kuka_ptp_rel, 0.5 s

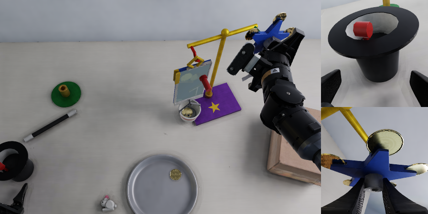R joints 16 86 -65 -76 31 15, 451 -246 322, 92 -18 -35, 26 -38 89, 24. L joints 93 121 -18 97 -62 19, 186 443 41, 89 -10 -44, -20 -97 -17, 97. Camera 2 -2 862, 47 2 -88, 2 -100 -1

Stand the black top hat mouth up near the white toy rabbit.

R: PTP_REL {A1 -0.03, A2 0.14, A3 -0.09, A4 -0.02, A5 -0.03, A6 0.02}
R: GRIP(11.6)
L: GRIP(96.9)
